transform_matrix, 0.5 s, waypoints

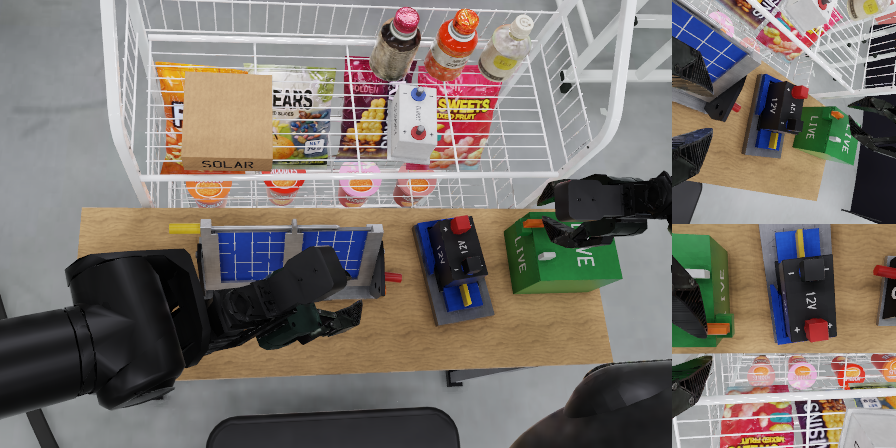R 419 -255 48, 23 20 -95, 97 0 24, 30. L 295 65 82, 27 -70 -66, -93 -36 1, 32. Camera 133 204 854, 31 -15 -94, -5 -99 14
right matrix: -0.048 0.971 0.233 0.419 0.981 0.002 0.196 -0.255 0.190 0.238 -0.953 0.048; gripper: 0.030
left matrix: 0.244 -0.932 0.267 0.295 -0.614 -0.361 -0.701 0.065 0.750 0.007 -0.661 0.082; gripper: 0.032

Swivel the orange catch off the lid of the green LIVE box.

right matrix: -0.050 0.971 0.233 0.418 0.981 0.004 0.195 -0.255 0.189 0.239 -0.953 0.048
left matrix: 0.243 -0.933 0.264 0.295 -0.625 -0.359 -0.694 0.069 0.742 0.004 -0.670 0.078
